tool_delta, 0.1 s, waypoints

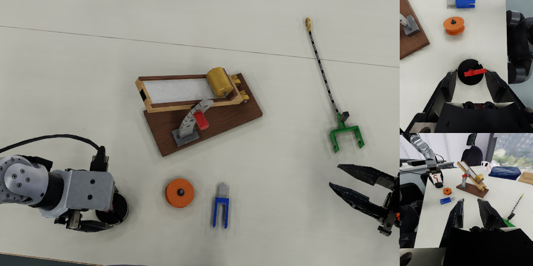R 191 570 149, -85 17 49, 50 0 87, 24. L -137 654 126, 57 82 -4, -8 1 -100, 49. Camera 681, 0 94 35, 100 0 0

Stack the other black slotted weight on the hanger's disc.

R501501500500500500501 L499500503500499500489
